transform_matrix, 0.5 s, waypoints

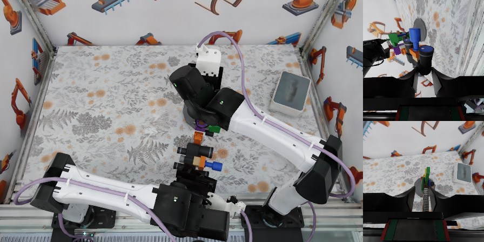R 335 -78 293, 92 -16 -35, -16 -99 2, 41. L 69 -24 235, 73 -30 -62, -61 13 -78, 37. Camera -177 -3 948, 50 -1 -87, 0 -100 1
right matrix: 0.348 -0.161 0.924 0.335 -0.038 -0.987 -0.158 -0.078 0.937 0.020 -0.350 0.293; gripper: 0.041
left matrix: -0.315 -0.608 0.728 0.069 -0.945 0.135 -0.297 -0.024 0.082 -0.782 -0.618 0.235; gripper: 0.037

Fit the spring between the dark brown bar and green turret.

right matrix: 0.315 -0.188 0.930 0.336 -0.053 -0.982 -0.181 -0.089 0.948 0.008 -0.319 0.304; gripper: 0.042
left matrix: -0.318 -0.610 0.726 0.067 -0.944 0.133 -0.301 -0.025 0.087 -0.781 -0.619 0.235; gripper: 0.000
